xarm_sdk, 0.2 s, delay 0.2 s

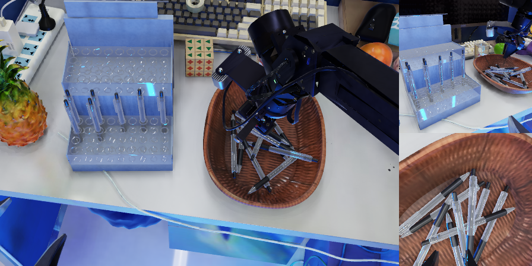R 434 -147 110, 32 8 -94, 71 -68 18, 20. L 216 185 185, 83 -55 -2, -55 -83 -1, 88. Camera -3 -1 724, 55 -5 -83, -4 -100 4
right.set_servo_cartesian([433.9, -147.0, 110.4, 169.0, -16.0, 49.0])
right.set_gripper_position(198)
left.set_servo_cartesian([215.8, 185.3, 185.4, -161.8, -88.9, -51.8])
left.set_gripper_position(850)

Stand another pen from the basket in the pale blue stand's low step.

right.set_servo_cartesian([433.8, -157.2, 105.8, 175.3, -6.9, 54.3])
right.set_gripper_position(204)
left.set_servo_cartesian([215.8, 185.3, 185.6, -159.5, -88.9, -54.2])
